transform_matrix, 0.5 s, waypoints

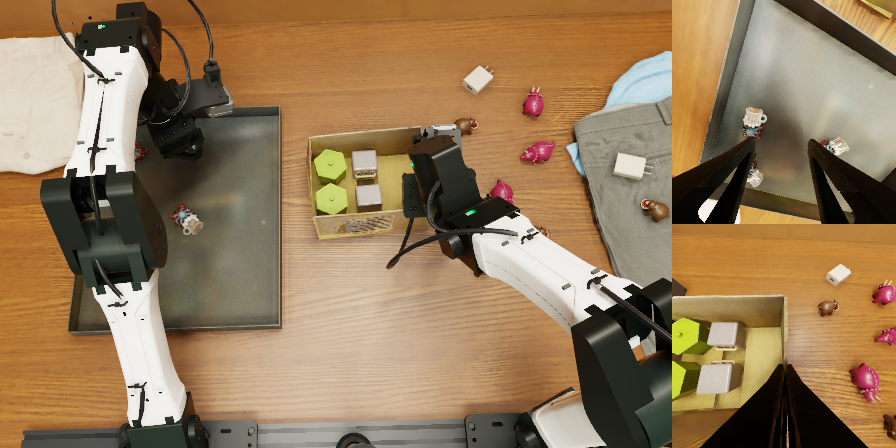R 386 -117 90, 66 2 -75, 5 -100 1, 4. L 464 264 83, -1 -15 -99, -92 -40 7, 57. Camera 17 29 898, 34 0 -94, -2 -100 -1
right matrix: 0.750 0.046 0.660 0.386 0.042 -0.999 0.022 -0.117 0.660 0.011 -0.751 0.090; gripper: 0.004
left matrix: 0.402 -0.916 -0.009 0.464 -0.906 -0.396 -0.149 0.264 0.132 0.068 -0.989 0.083; gripper: 0.057

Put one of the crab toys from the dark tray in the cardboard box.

right matrix: 0.751 0.050 0.658 0.386 0.041 -0.999 0.029 -0.117 0.659 0.005 -0.752 0.090; gripper: 0.000
left matrix: 0.224 -0.974 0.034 0.476 -0.961 -0.227 -0.159 0.281 0.162 0.003 -0.987 0.078; gripper: 0.058
